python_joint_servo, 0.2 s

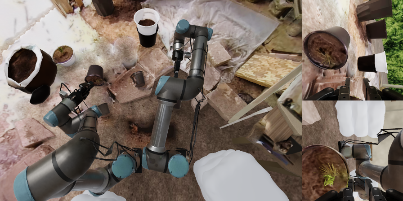R joints 78 -23 23 -10 -96 -91, 550 -164 200, -98 10 -18, -18 2 98, 26. L joints 124 -76 130 -191 -142 134, 475 382 227, 81 -40 -43, 33 -29 90, 26. Camera 107 1 1095, 29 0 -96, 0 -100 0
right.servo_j([1.355, -0.398, 0.393, -0.175, -1.679, -1.585])
right.gripper.move(0.026)
left.servo_j([2.168, -1.319, 2.272, -3.336, -2.471, 2.332])
left.gripper.move(0.026)

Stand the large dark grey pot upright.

right.gripper.move(0.027)
left.servo_j([2.181, -1.280, 2.243, -3.320, -2.504, 2.417])
